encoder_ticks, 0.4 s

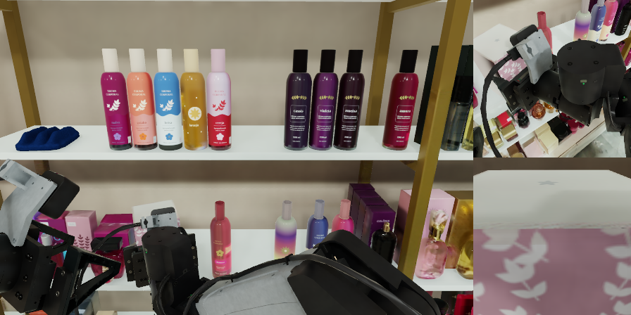R joints 51 116 77 33 32 2, 431 145 130, 94 33 -10, 33 -94 2, 83. L joints 11 45 69 -57 40 23, 218 181 256, 75 -51 -42, -56 -83 -1, 97. Camera -124 -7 498, 95 -1 -32, -1 -100 0
2631,3364,2919,2421,2411,2072,83,2172,2555,2830,1397,2503,2310,97

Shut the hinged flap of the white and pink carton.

2574,3470,3054,2361,2366,2090,70,2172,2558,2827,1395,2504,2312,98
